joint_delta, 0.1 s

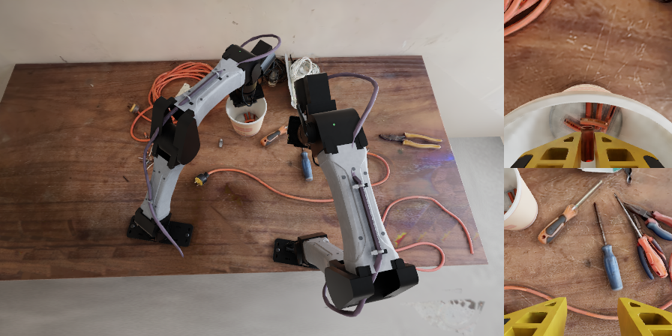R joints 20 74 82 -73 9 18, 276 -156 253, 45 -1 -89, 1 -100 1, 33. L joints -27 133 124 -72 -12 -53, 452 35 107, 25 11 -96, 44 -90 1, 7. Camera -46 -70 826, 35 5 -94, 16 -99 0

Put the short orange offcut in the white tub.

R500500500500500500501 L489501443539504502493
